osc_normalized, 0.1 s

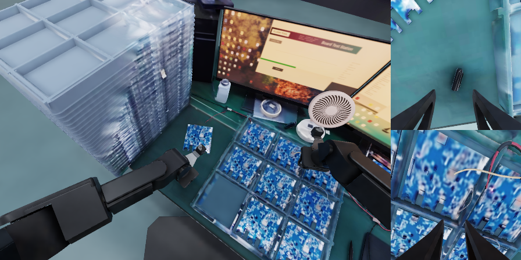R 436 -371 73, 15 -2 -99, -16 -99 0, 28. L 404 62 45, 10 -11 -99, -73 -68 0, 49. Base. Camera 216 25 677, 51 0 -86, 1 -100 0

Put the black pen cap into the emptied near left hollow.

[0.000, 0.000, 0.000, 0.000, 0.000, 0.000, 0.43, -0.003, 0.013, -0.040, 0.009, 0.002, -0.004, 0.01, 0.000, 0.000, 0.000]
